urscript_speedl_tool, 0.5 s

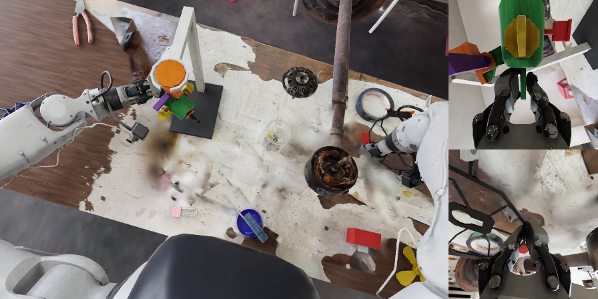R 459 754 203, 1 100 0, -93 1 -37, 4. L -165 605 347, 91 16 38, -26 94 22, 9. Camera 833, 0 96 27, 100 0 0

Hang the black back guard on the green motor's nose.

speedl(in_tool([0.002, 0.012, -0.034, 0.00, 0.00, 0.00]), a=5) # right
rq_move(255) # right
speedl(in_tool([0.000, -0.002, 0.000, 0.00, 0.00, 0.00]), a=5) # left
rq_move(255) # left
